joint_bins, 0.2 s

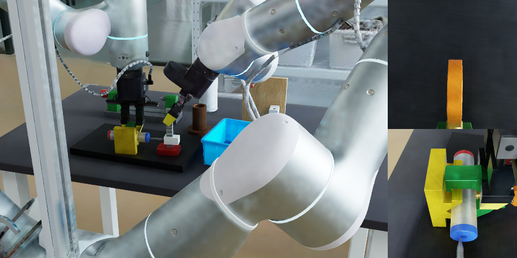R joints 15 -41 10 121 -29 60 -44, 499 -9 115, -7 57 -82, 99 12 0, 12. L joints -29 -47 24 101 34 40 -44, 516 104 61, 0 0 -100, 12 -99 0, 20. Camera -563 -394 560, 88 27 -39, 29 -96 -1

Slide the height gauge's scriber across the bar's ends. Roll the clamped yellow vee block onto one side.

128 128 128 129 128 128 128 0 128 128 128 128 128 128 128 0
